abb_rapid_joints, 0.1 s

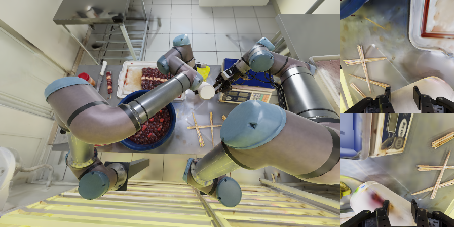R joints 66 -67 89 -84 -72 -121, 545 -310 140, -28 48 -83, -96 -11 26, 44. L joints 48 -51 71 -109 -121 45, 540 -189 135, -36 -39 -85, 92 -1 -38, 44. Camera 166 -49 812, 30 3 -95, 4 -100 -2
T_ROB_R: MoveAbsJ [65.9,-66.6,88.8,-83.8,-71.7,-120.6], vmax, fine, tool0;
T_ROB_R: g_MoveTo 43.9;
T_ROB_L: MoveAbsJ [48.1,-51.4,71.3,-109.2,-121.2,44.9], vmax, fine, tool0;
T_ROB_L: g_MoveTo 44.3;

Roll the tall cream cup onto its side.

T_ROB_R: MoveAbsJ [61.6,-76.2,106.0,-103.5,-65.1,-125.6], vmax, fine, tool0;
T_ROB_L: MoveAbsJ [43.5,-57.8,84.1,-127.8,-109.9,43.6], vmax, fine, tool0;
T_ROB_L: g_MoveTo 43.5;
